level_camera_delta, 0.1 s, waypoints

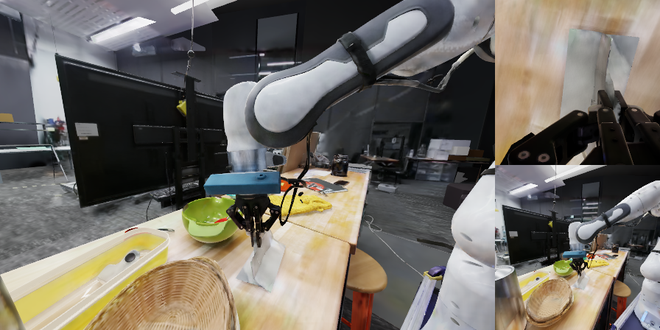R 27 244 350, 13 99 -5, -95 14 29, 8. Camera 311, 0 18 98, 100 -2 0

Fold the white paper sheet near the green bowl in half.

R500500494502500502492
